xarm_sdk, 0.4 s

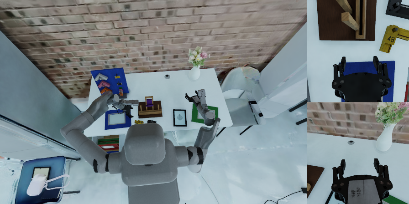R 465 -343 220, 94 21 -28, 22 -98 1, 70. L 429 125 49, 2 -41 -91, -100 -4 0, 68. Camera -121 -28 1220, 47 -2 -88, -7 -100 -1
right.set_servo_cartesian([464.8, -342.8, 219.9, 178.0, -73.6, 14.7])
right.set_gripper_position(850)
left.set_servo_cartesian([429.0, 124.6, 49.1, -180.0, -24.5, -87.9])
left.set_gripper_position(830)

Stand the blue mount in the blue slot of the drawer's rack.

left.set_servo_cartesian([431.1, 125.9, 41.1, -180.1, -24.1, -87.4])
left.set_gripper_position(845)
